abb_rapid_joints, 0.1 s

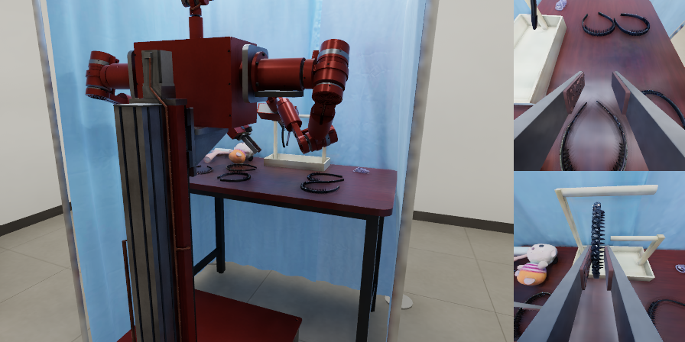R joints 150 -105 -121 -76 -11 81 35, 605 -66 216, 88 7 -47, 5 -100 -6, 16. L joints 17 92 110 26 -65 -89 -105, 525 38 104, -2 -73 -69, -100 0 4, 36. Camera -867 -548 387, 89 38 -25, 39 -92 0
T_ROB_R: MoveAbsJ [150.2,-105.4,-121.3,-75.9,-10.9,80.6,34.8], vmax, fine, tool0;
T_ROB_R: g_MoveTo 15.5;
T_ROB_L: MoveAbsJ [17.1,92.0,110.2,26.2,-64.7,-88.8,-104.6], vmax, fine, tool0;
T_ROB_L: g_MoveTo 36.0;

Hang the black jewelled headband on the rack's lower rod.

T_ROB_R: MoveAbsJ [150.7,-106.4,-125.0,-63.2,-15.4,70.2,40.9], vmax, fine, tool0;
T_ROB_R: g_MoveTo 0.0;
T_ROB_L: MoveAbsJ [13.0,93.9,117.0,28.8,-59.4,-96.8,-102.9], vmax, fine, tool0;
T_ROB_L: g_MoveTo 35.9;
